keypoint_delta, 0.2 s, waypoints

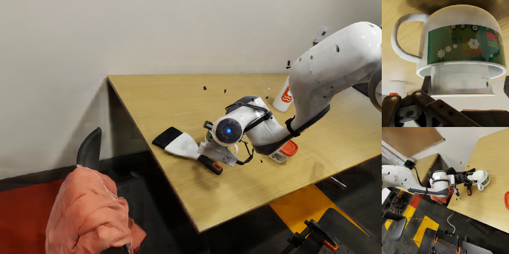R 300 581 806, 24 59 78, -96 0 29, 87. Camera 683, 17 58 79, 96 -28 0

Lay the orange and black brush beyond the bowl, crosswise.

R497463474460503512529510482
